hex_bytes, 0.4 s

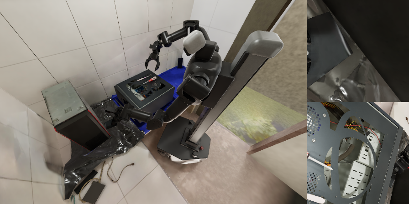R -27 627 958, -30 74 -60, -89 0 45, 92. L -391 927 529, -61 79 2, 2 -1 100, 22. Camera 944, 1 76 65, 100 -1 0

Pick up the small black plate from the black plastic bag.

8008008008008008000108E988285574E8D19E67EB
